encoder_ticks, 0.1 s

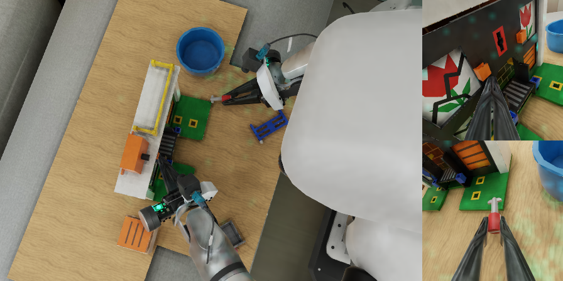R joints -14 -40 51 3 64 -7 -9, 255 -121 51, 78 46 -44, 28 -87 -41, 12. L joints -39 23 -62 31 -26 4 -25, 329 41 100, 75 -66 -9, -65 -71 -26, 0. Camera 202 130 955, 6 -17 -98, -94 -34 0
1887,1597,2625,2086,2778,1966,1946,12,1610,2305,1348,2406,1755,2090,1760,0

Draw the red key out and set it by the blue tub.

1887,1589,2636,2094,2748,1955,1943,0,1610,2305,1348,2406,1755,2090,1760,0
